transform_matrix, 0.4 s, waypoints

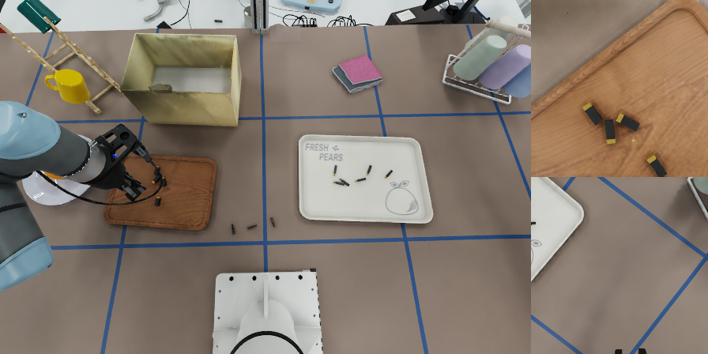R 379 -697 303, 0 0 -100, 60 -80 0, 16. L 351 327 78, 0 0 -100, -70 -71 0, 20. Camera 189 -7 648, 30 -1 -95, -3 -100 0
right matrix: 0.802 0.597 0.003 0.379 0.597 -0.802 -0.001 -0.697 0.002 0.003 -1.000 0.303; gripper: 0.016
left matrix: 0.711 -0.703 0.003 0.351 -0.703 -0.711 0.003 0.327 0.000 -0.004 -1.000 0.078; gripper: 0.020

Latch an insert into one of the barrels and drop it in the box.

right matrix: 0.482 0.876 -0.016 0.429 0.875 -0.482 -0.047 -0.641 -0.049 0.009 -0.999 0.263; gripper: 0.017
left matrix: 0.711 -0.703 0.003 0.352 -0.703 -0.711 0.003 0.329 0.000 -0.004 -1.000 0.078
